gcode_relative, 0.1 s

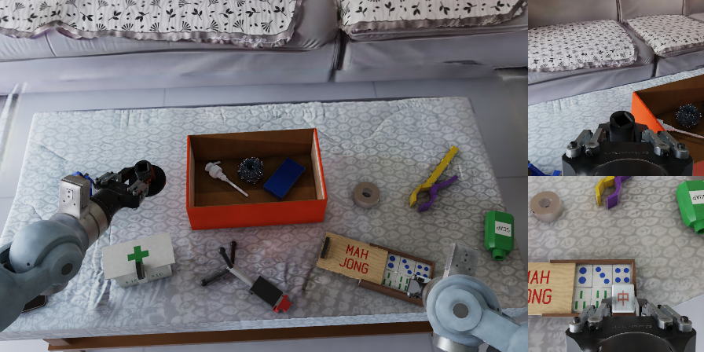R 408 -331 50, 40 -15 -90, -37 -93 -1, 30. L 637 214 157, 80 -30 -52, -35 -94 -1, 34. Camera 116 -3 967, 52 -2 -85, -5 -100 0

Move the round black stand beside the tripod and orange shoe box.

T1 G91 G1 X-0.2 Y0.0 Z-0.4 A0.0 B0.0 C0.0 S0.0
T2 G91 G1 X-4.4 Y-10.9 Z5.1 A-0.1 B-0.1 C0.6 S0.0
